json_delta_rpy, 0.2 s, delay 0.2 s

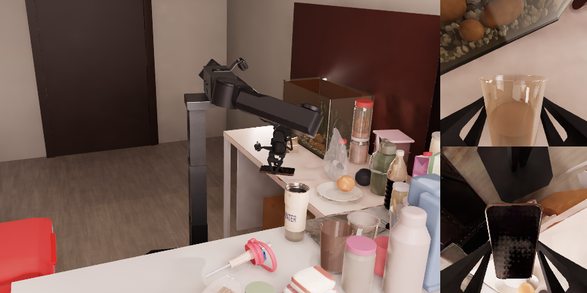R 331 -189 101, -8 4 -100, 41 91 0, 75. L 543 256 36, 48 -15 -86, -27 -96 1, 79. Base. Camera -206 -2019 896, 15 93 -34, 99 -16 0

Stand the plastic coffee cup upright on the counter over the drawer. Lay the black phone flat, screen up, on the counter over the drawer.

{"right": {"grip": 0.69}, "left": {"position": {"x": -6.8, "y": 4.8, "z": 0.2}, "rotation": {"roll": 0.5, "pitch": 0.1, "yaw": 0.0}, "grip": 0.75}}
